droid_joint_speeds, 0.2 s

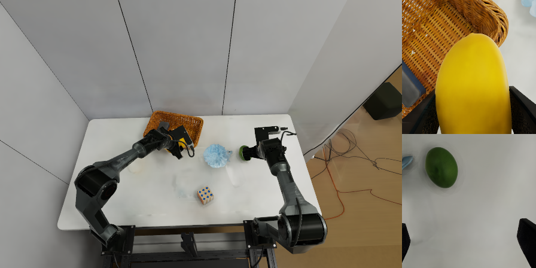R joints 4 71 -51 -10 51 4, 287 -318 207, 40 -13 -91, 2 -99 16, 100. L joints -35 105 -73 7 35 20, 375 47 157, 42 -23 -88, -82 -50 -26, 58. Camera -132 -49 1020, 54 -2 -84, -4 -100 -1

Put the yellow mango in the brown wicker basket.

[0.17, 1.07, -0.42, -0.01, -0.11, -0.06, 0.00, 0.02, 0.90, -1.19, 1.06, 0.70, -1.70, 0.82]
